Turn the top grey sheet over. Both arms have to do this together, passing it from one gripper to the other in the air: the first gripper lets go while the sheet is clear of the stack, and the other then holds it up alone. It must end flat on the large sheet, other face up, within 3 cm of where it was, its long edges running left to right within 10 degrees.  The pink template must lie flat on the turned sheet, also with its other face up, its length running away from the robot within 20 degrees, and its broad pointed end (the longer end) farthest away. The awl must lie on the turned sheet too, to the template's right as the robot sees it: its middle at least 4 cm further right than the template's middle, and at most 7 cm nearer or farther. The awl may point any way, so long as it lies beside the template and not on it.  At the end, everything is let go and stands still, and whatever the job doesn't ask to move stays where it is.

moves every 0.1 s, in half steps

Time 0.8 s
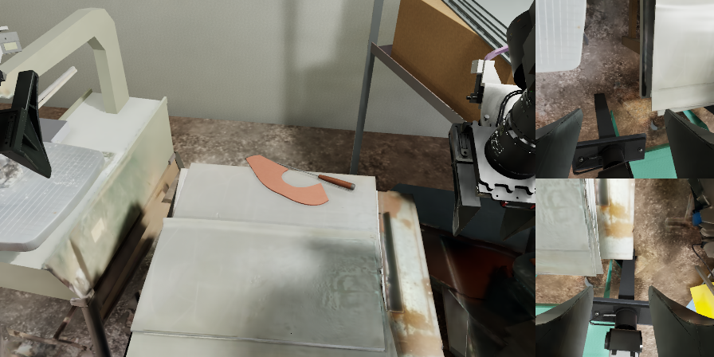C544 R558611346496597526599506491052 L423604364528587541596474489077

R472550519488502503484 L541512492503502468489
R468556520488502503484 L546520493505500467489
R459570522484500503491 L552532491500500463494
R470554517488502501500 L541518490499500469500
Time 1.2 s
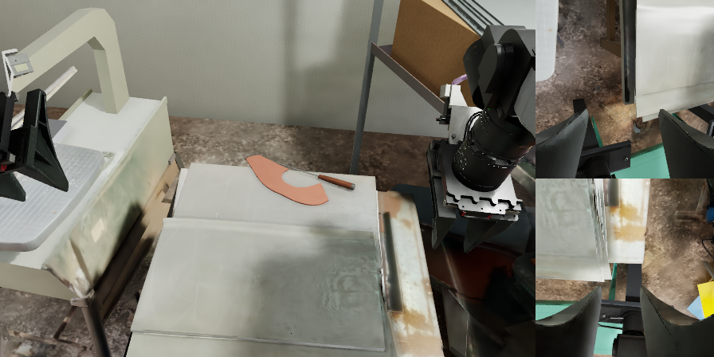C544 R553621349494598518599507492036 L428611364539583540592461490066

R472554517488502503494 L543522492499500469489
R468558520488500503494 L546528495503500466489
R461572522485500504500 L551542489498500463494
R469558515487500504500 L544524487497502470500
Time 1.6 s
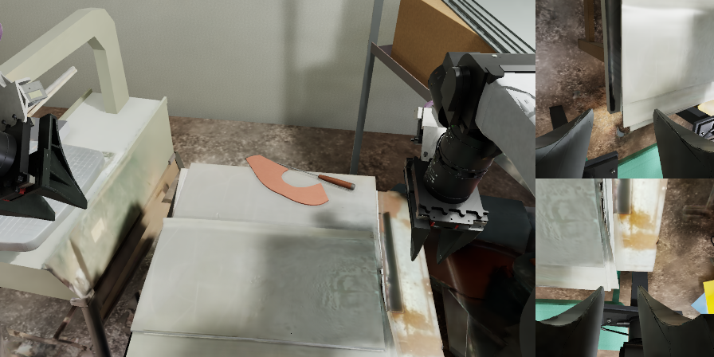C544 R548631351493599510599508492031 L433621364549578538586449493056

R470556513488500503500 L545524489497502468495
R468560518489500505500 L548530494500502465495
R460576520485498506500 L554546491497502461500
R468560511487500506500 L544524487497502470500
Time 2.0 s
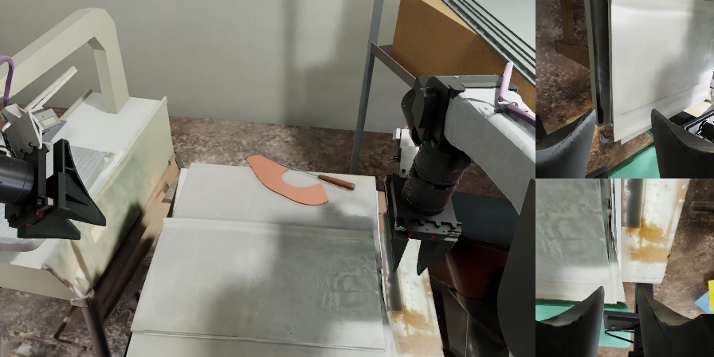C544 R544641354492600503599508492031 L437630364559572538579438495052

R473552508491500505500 L544526487497502468500
R474546510497500505500 L548536492498502465500
R472554510495500506500 L554550486493504460500
R476548503493500506500 L556556484489504462500
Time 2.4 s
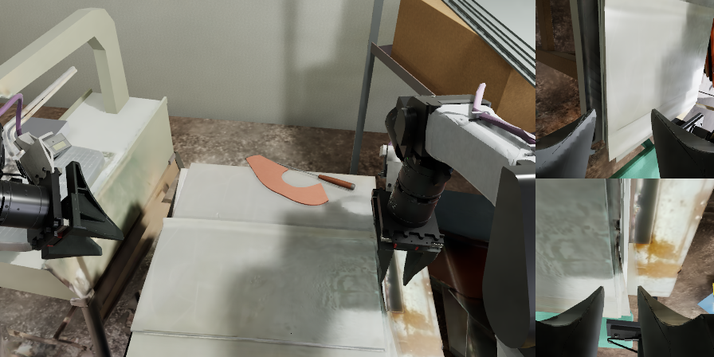C544 R542648355492600501599508492031 L441638365566564540571430495052

R482534503 L551556483488504466500
R487520504 L544548481487504470500
R488514503 L537534483489504476500
R488512503 L532526487492504481500
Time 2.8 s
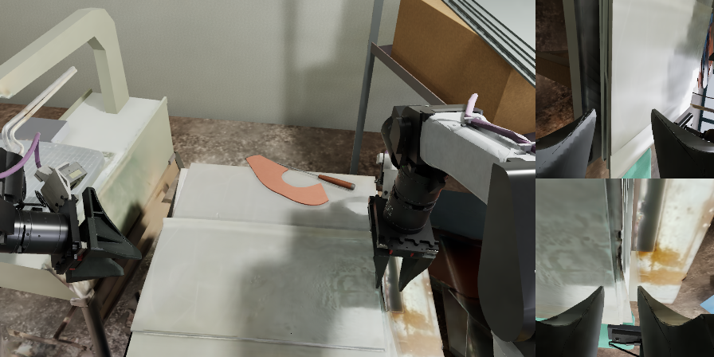C544 R541652355491600499599509491031 L447649364573557538562422498052

R488508503 L528520488496506487500
R488506503 L524518489495506489500
R488506503 L522514489497506490500
R488506503 L520512490497506490500
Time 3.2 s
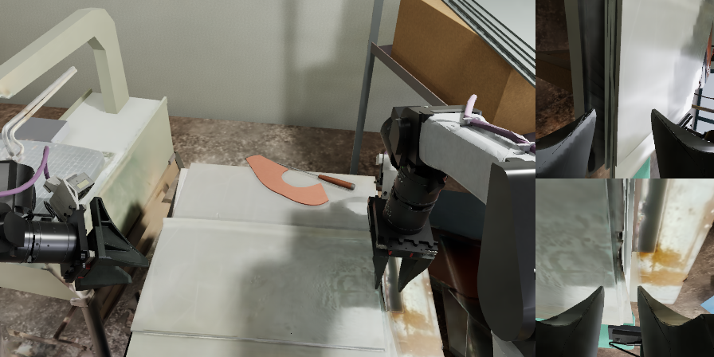C544 R541652355491600499599509491031 L448653364574556538560420499052

R490506503 L518508491497506490500
R494504502 L518508491498506492500
L518508491500506492500
L518508491500504492500
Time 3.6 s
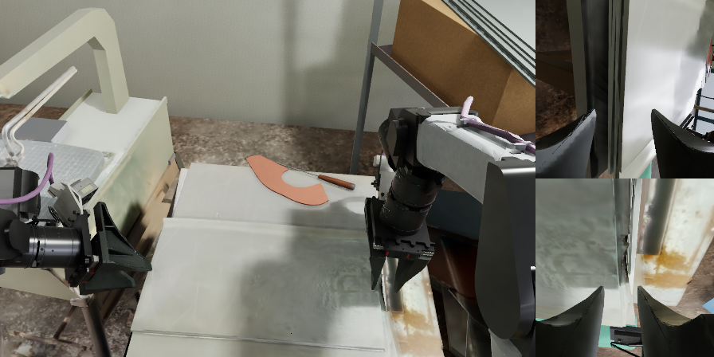C544 R540653355489599499599510491031 L449656364575555538560420498052

L516504489498504492500
L514498490496506493500
L512494492498506494500
L513492494500506494500
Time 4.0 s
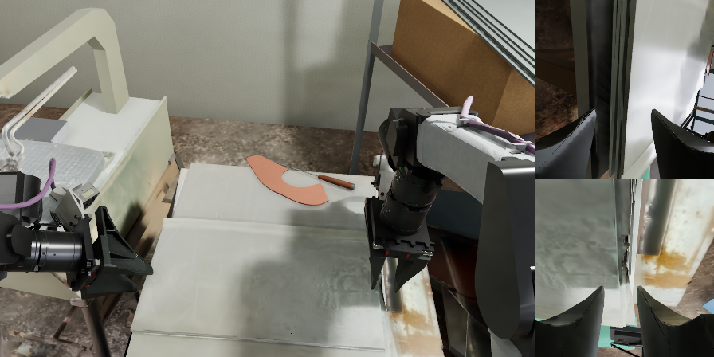C544 R540653355489599499599510491031 L450657363575555537559420500052

L512492497501506496500
L513492496500506494500
L510492497501504496500
L506492498
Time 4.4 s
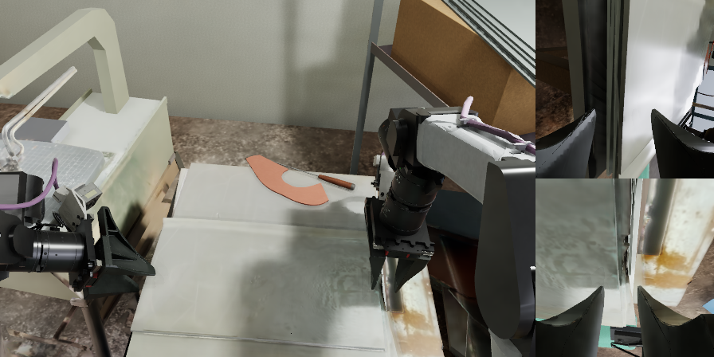C544 R540653355489599499599510491031 L451657362576554536558419499052

L504494501
L502496501
L501496502
L499496502
L499498502
L499498502
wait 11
R500504500
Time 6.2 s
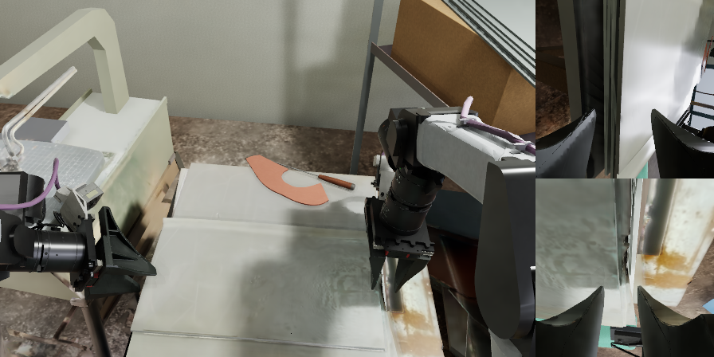C544 R540653356489599499599511491031 L451656362577554535557418499052

R500510500
R499514498
R500518494
R501520489
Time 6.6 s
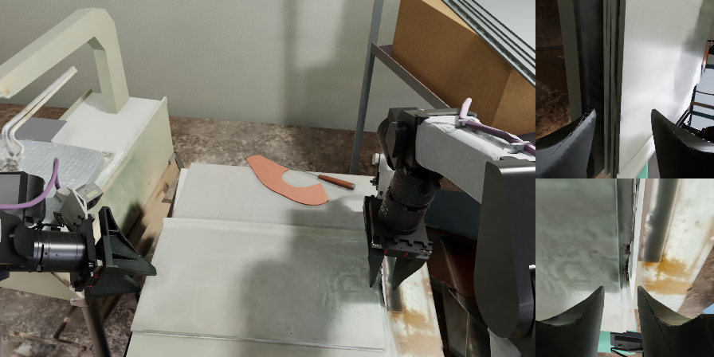C544 R540654357489599501599511491031 L451656362577554535557418499052

R500522487
R500522487
R500520487
R500520487
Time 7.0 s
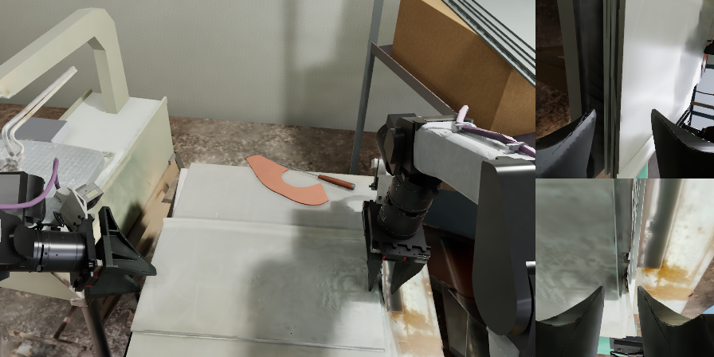C544 R540656357489599501599511492031 L451656362577554535557418499052

R500520487
R502522487
R500500500500500500500
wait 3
R488502501 L506504500
R478502502 L510508499
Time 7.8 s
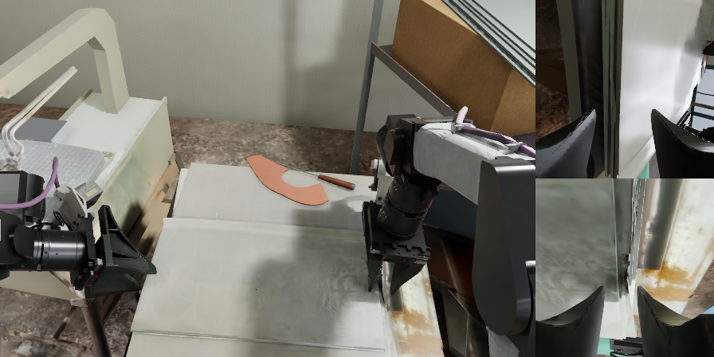C544 R539656357489599501599511492030 L451656363577553536558418497052

R462502505 L515514496
R456504505 L519520488494500500500
R466504506 L515524481490500501500
R471504506500504506500 L510528476487500500500
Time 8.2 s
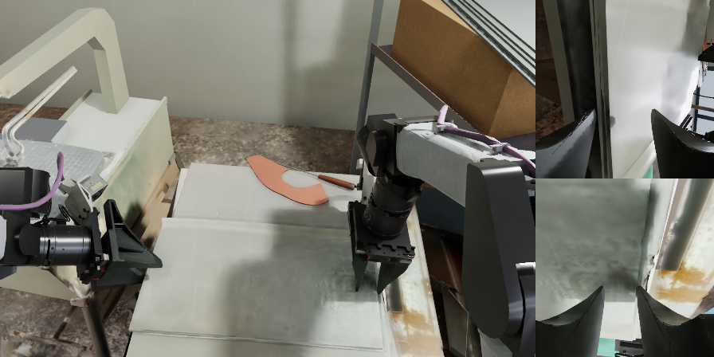C544 R535656357490600501599510493030 L453655365577551538558418494052

R466504506500504513500 L503528476487500500500
R460504505500502515500 L504526478487500500500
R457504504501502516500 L503526476487500500500
R453504503499502517500 L503526476487500500500
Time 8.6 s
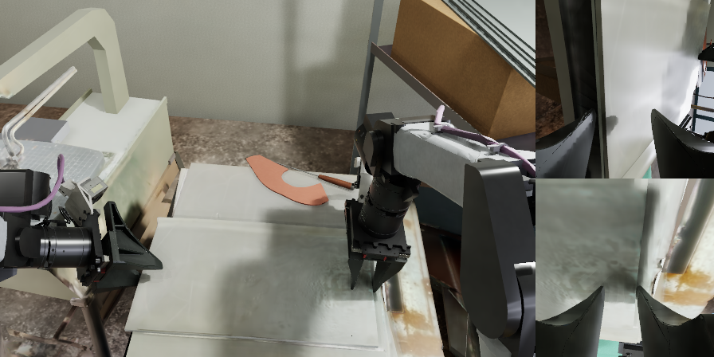C544 R533656358488599503599512493030 L453656364577552538557418496052

R454504501497502518500 L503524480490500501500
R458504498496502516500 L503516489494500500500
R458504498496502514500 L503510495
R462504499498500513500 L501504498
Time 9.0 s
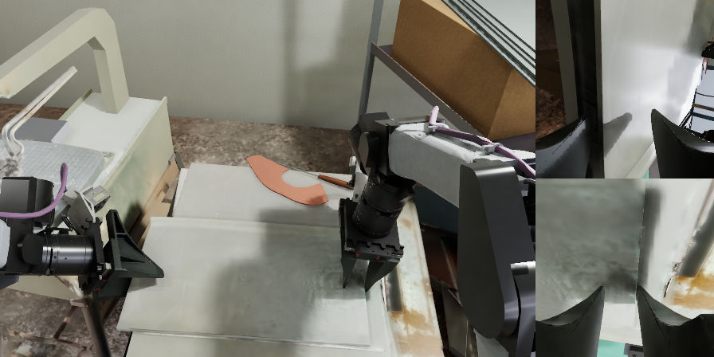C544 R530657359486599503599514492031 L454658362577553536557418498052

R468502497497500511500
R472504496497500511500
R474504497497500511500
R474504495497500511500
R474504495497500511500
R474504495496500509500
R476504495496500509500
R476504497496500509500
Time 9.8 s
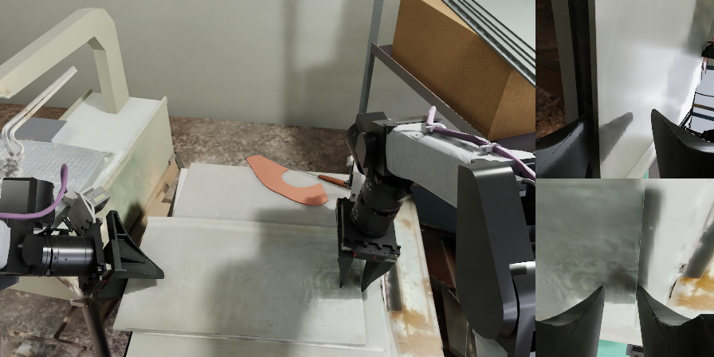C544 R529656359485599503598515492031 L454658362577553536557418499052

R478504496496500509500
R480504495496500509500
R480504495496500509500
R490488495496500509500 L500500500500500500492
R500474494496500509500 L498502501500500500492
R513448488500506508500 L496500501500500500480
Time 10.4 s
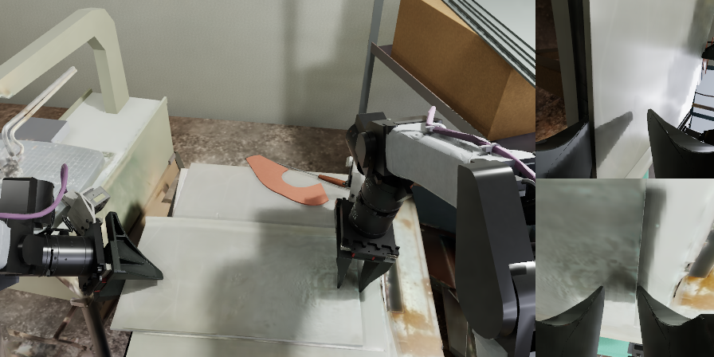C544 R528656358483599502598517491031 L454659362576554536558418499041

R528424490507512508500 L496500501500500500484
R526424497510512507500 L498494501501502498490
R522412498523522506510 L496484501500502494482
R518410489526532505510 L496474501501502489482
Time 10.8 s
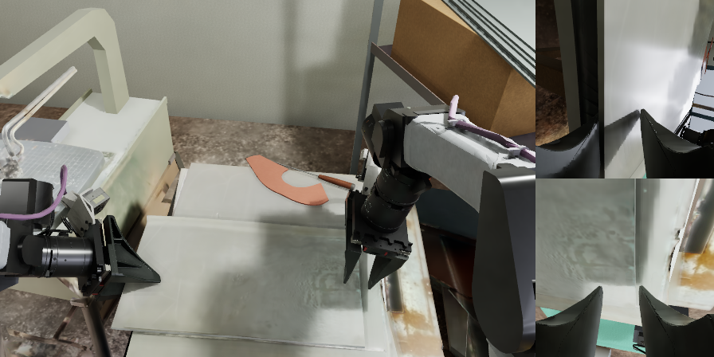C544 R530648356479598505597521486036 L454658361578552535556417500031

R515408473527542507513 L495464504500502487476
R517414466527548507508 L494456508501500489478
R516424462525550507512 L500432513504498486473
R518428461523552506508 L504412515508498483475
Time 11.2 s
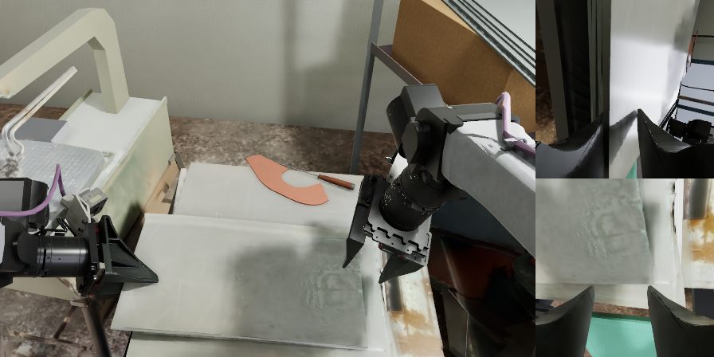C544 R530635351477595523591529470052 L454655359581548532550414502025

R519430463521554506512 L511386518508498477476
R521432465522556504508 L518366520506498471477
R523434464522556504512 L523348522507498467479
R525436466521556502508 L523338522506498465481
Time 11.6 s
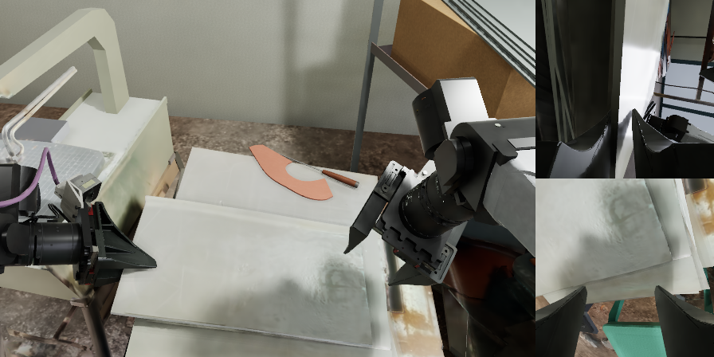C544 R530624346480589540579539453066 L457641360586539533540408502012

R523444472520550505509 L518342518506498471486
R518456476519546507505 L508368514501496481493
R517472480514538506500 L501396512499496490500
R510480491515532514500 L502386514503496489500
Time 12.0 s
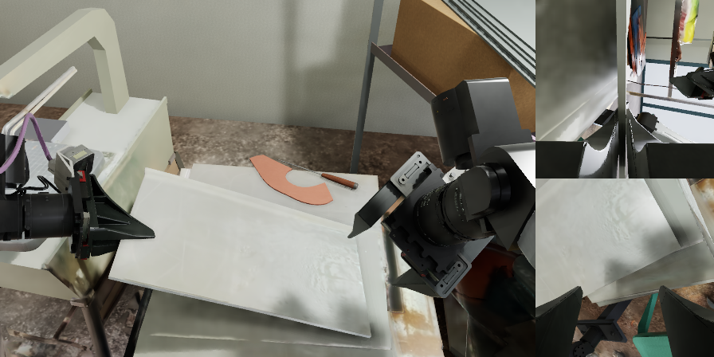C544 R530617343482584552566549444072 L458628361587534534534406507005

R504484499516528520500 L504366513509498487500
R503490497513522517500 L505370509512500484497
R497488497514520525500 L511374509510494478497
R492484500517520530500 L517384508501488475496
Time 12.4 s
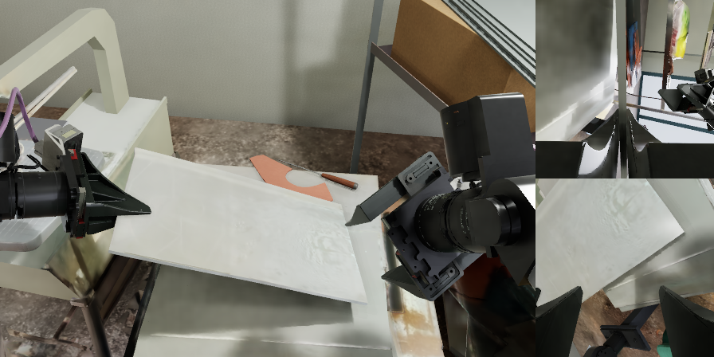C544 R528615345478576561555562443072 L457620366584535542534406510005

R487484500519520538500 L520394513492478471496
R487482500520520540500 L524408510483474470496
R487484498519520542500 L522422512477468469496
R485486498519520542500 L520434513473466470496
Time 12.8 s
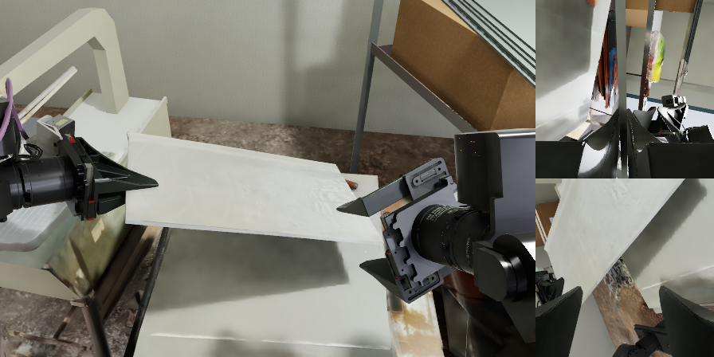C544 R524611347468560573535579450072 L460614371578533554524406523005

R485486500517520543500 L515436514478468473496
R485488500517522543500 L511434516485470477496
R484488501515520544500 L507432508496480480496
R485490500515520544500 L506432500506490484496
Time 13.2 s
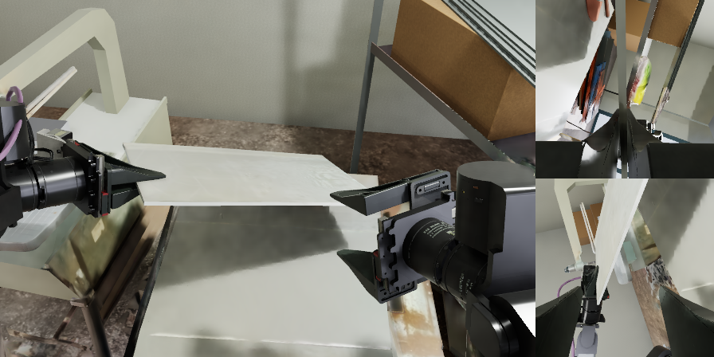C544 R519608348462541583512591460072 L461615374570537561514409539005

R489490505515522544500 L504432493510498485496
R490494507514524542500 L507432488513504486496
R487502518507522531500 L509430487515506487496
R486508525502522520500 L510428485517508487496
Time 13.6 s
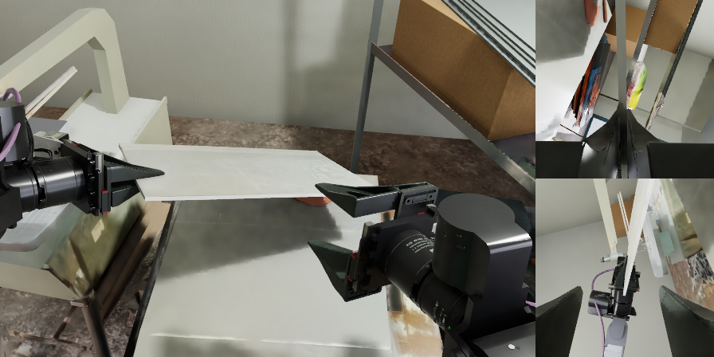C544 R512605350457524587491595469072 L460613375568536563512409540005

R492512529500520513500 L511434486516508489496
R500516527498520507500 L509452489510508493496
R509514522499518502500 L507470496505506496496
R509510518500516500500 L503480503
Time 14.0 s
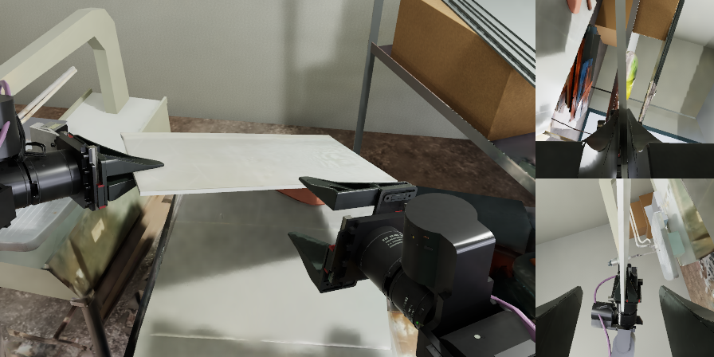C544 R508607353459523588485594469072 L462608372572530562509407535005

R511508516500514500500 L500484506
R508508514501514498500 L500490506
R506506515501512498500 L499498504
R507502517501512498500 L499502502
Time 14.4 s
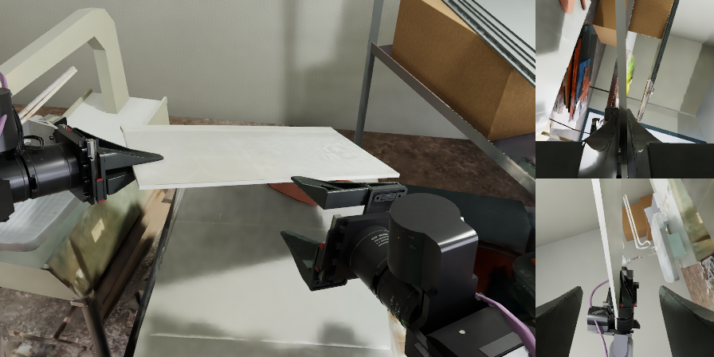C544 R506608354460524588485594468072 L462606373572529562509406534005

R509500516501512498500 L499504502
R512492513504512499500 L499504502
R515486510506512498500 L499502502
R517484510506512498500 L499502502
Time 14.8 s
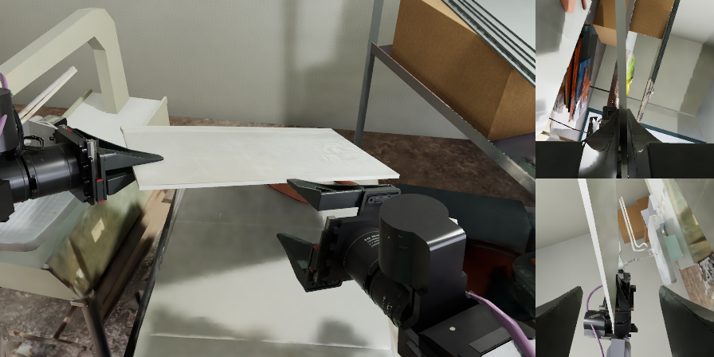C544 R505610355460525588485593467072 L462606373572530562509406534005

R517484510506510498500 L499502502
R517484510506510498500 L499502502
R517482508506510498500 L499502502
R515484508506508500500
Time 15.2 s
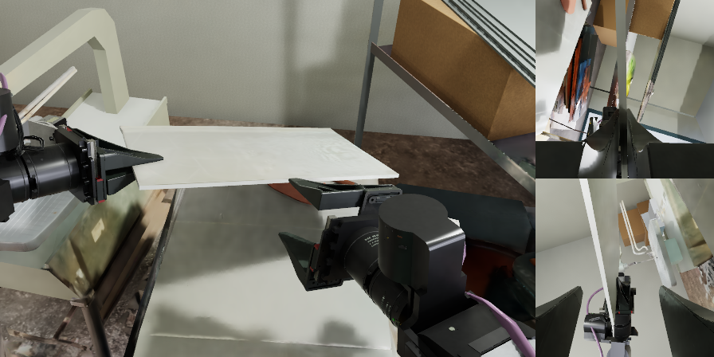C544 R506610356462525589485593467072 L462606373572530563509406534005

R512482505506506500500
R509484502504504501500
R504488501
R502492501
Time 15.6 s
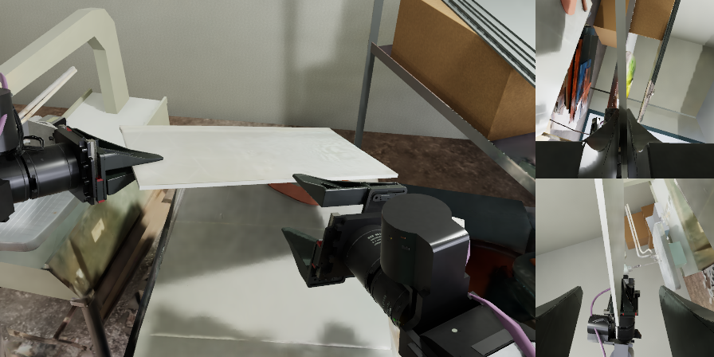C544 R507609356464523590484594469072 L462606373572530563509406534005

R500496500
R498496501
hold
hold
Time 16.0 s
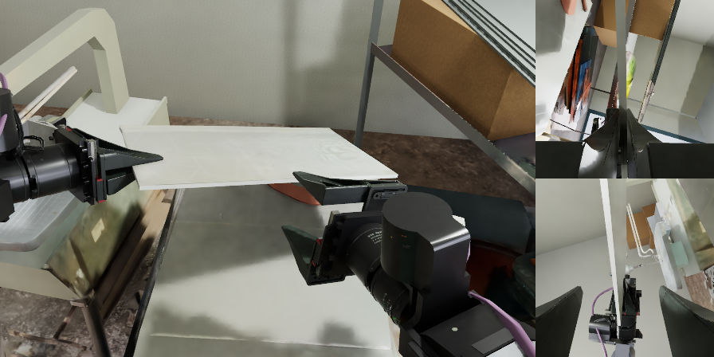C544 R507608356464523591484594470072 L462606373572530563509406534005

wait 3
R498504509
R497508518498500499500
R493516540495498497500
R490522557493498496500
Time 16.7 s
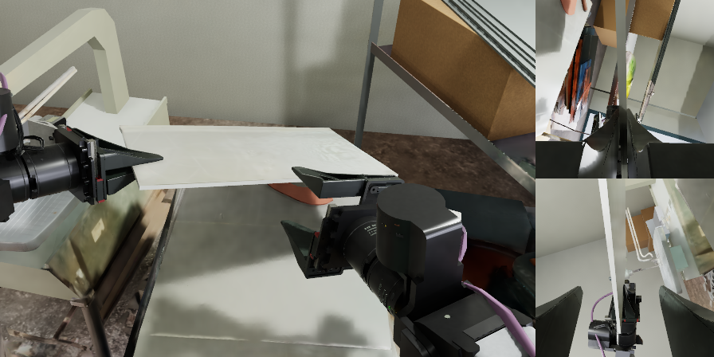C544 R506609360466525591484594469072 L462606373572530563509406534005

R487522562493496496494
R483522557493494498494
R482516545496494499482
R480516537498496501486
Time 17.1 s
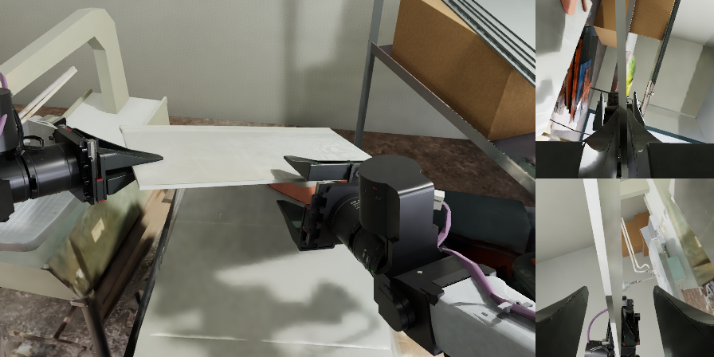C544 R505612370466529590486593465057 L462606373572530563509406534005

R483512526500496500487
R487512518498496501494
R490510509498496501460
R493506504501496502460
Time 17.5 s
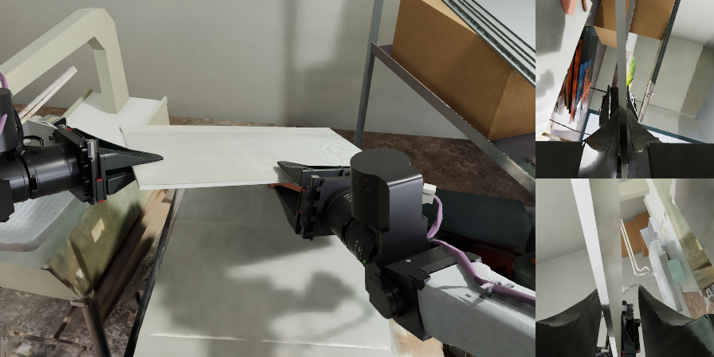C544 R504612373466528590486593465022 L462606373572530563509406534005

R492506502501496502468
R494510502498496501489
R494514500
R494512500
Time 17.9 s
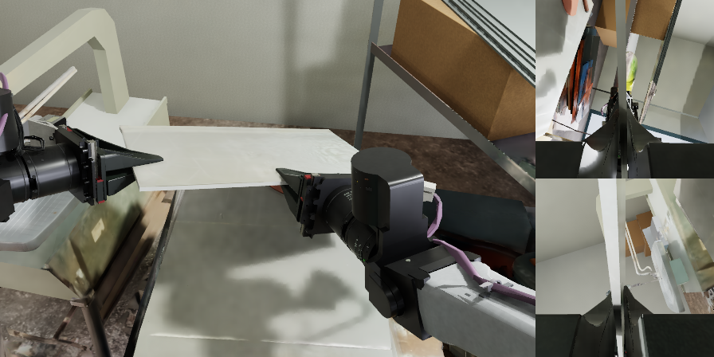C544 R503612373466528590486593466005 L462606373572530563510406533005

R494512500
R494510500 L500498500499500496540
R495510497 L500498500499500496540
R499504496 L501506496498500499531
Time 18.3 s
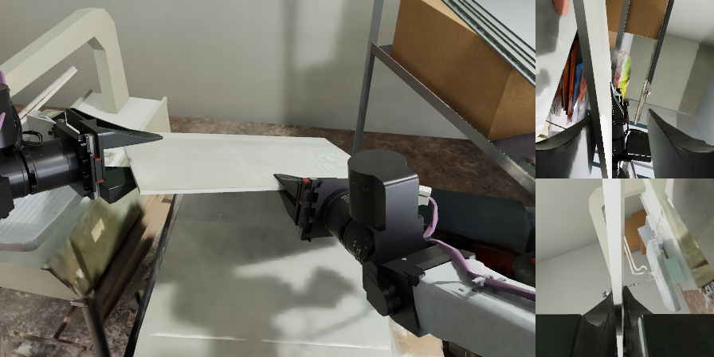C544 R503615373465531588486592463005 L462604374572527563507406532045

R501488498 L499518496497500503505
R501488498 L499518496
R501488498 L497518497
R504488499 L498518499
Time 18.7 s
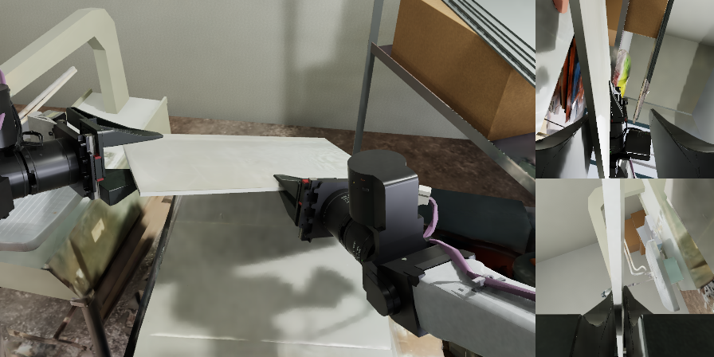C544 R503615373465531588487592463005 L462604374573527563507406533048

R504488499 L498516499
R504488499 L483510486
R501490498 L470504475
R501488498 L451494460
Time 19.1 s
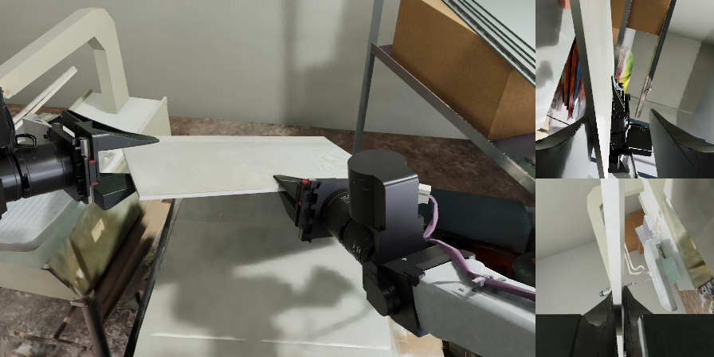C544 R503615373464530588488592463005 L460603370573529562508406534048

R501488498502500501496 L437490454503500503500
R502488499 L442494457504502505500
R499476496504496491496 L455500467508512514500
R498466492503492482496 L462504478513520523500
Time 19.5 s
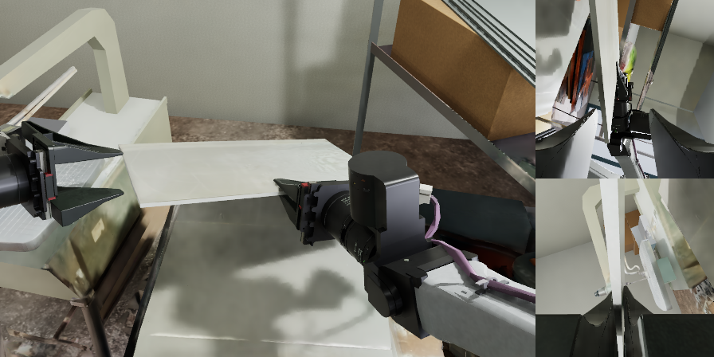C544 R503617371465535587493592461005 L451602363573532560510407536048

R493444492508486471496 L467500493525526535500
R487408500518482468496 L470504503533528541500
R484378503527478465496 L471510508533530542500
R484370503530476466496 L467514509534530544500
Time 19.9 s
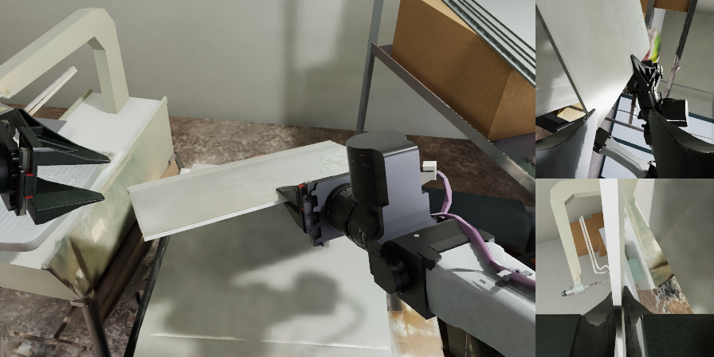C544 R504614369466544583516590459005 L448601360575540552530408527048

R482378497527474463496 L466516512534530546500
R479394494522474462496 L465518514536532546500
R477400492522472460496 L463520515535530548500
R479400494522474460496 L461526516533530549500
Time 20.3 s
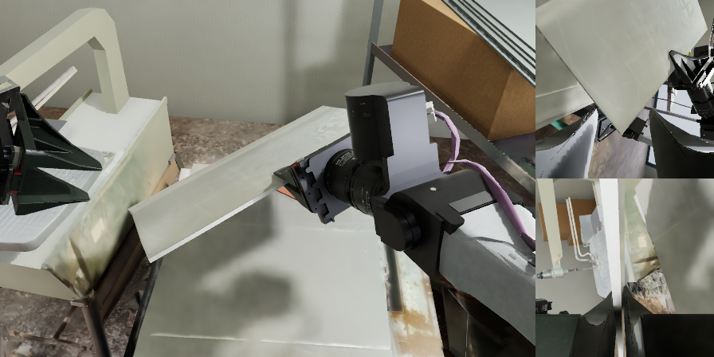C544 R503604366465548580542585467005 L445601359576548545550414508048

R480404497522474460496 L459528516531528549500
R481414499519476459496 L457528517531528549500
R484436503516478456496 L457530517529528550500
R485454504514480454496 L456530515527528550500
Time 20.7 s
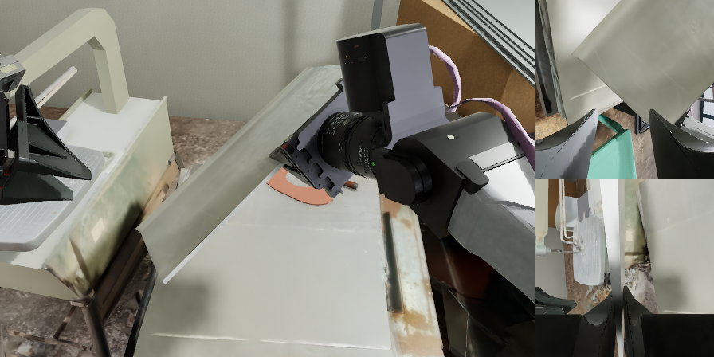C544 R501594363465552578564574479005 L441603359572557541566426488048

R487464506514480454496 L456532515525528549500
R490466507514480454496 L456532513523528550500
R490466507514480454496 L460532512521528550500
R490464507514480454496 L460530512521528550500
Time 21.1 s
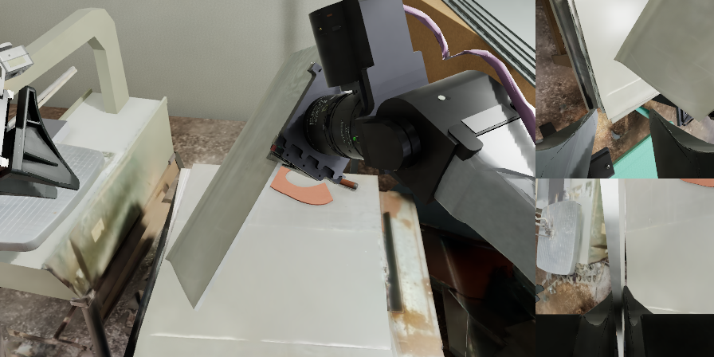C544 R500592361469558575582557491005 L437604359564566539577444469048

R490466507514480454496 L459530510518528549505
R492468507514482454496 L457530510516528549505
R493470506516482454496 L457530508516528549500
R496472507513482452496 L457528508516528549500
